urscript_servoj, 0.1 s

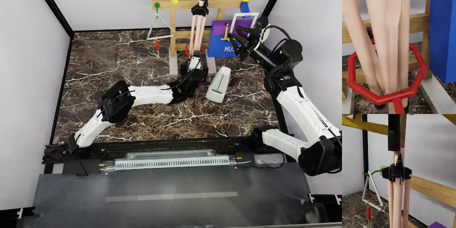R joints 14 55 44 22 -31 2, 314 -242 384, 72 68 15, 68 -73 4, 37. L joints -67 142 109 16 -50 -11, 372 -138 147, 94 -26 -19, -27 -96 -2, 74. Camera -189 -3 878, 38 -1 -92, -4 -100 -1
servoj([0.2521, 0.9633, 0.7685, 0.3838, -0.5396, 0.0392]) # right
rq_move(156) # right
servoj([-1.1632, 2.4779, 1.9089, 0.2814, -0.8745, -0.1925]) # left
rq_move(57) # left

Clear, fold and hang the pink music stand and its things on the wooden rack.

rq_move(154) # right
servoj([-1.1899, 2.4133, 1.8131, 0.3001, -0.9006, -0.1959]) # left
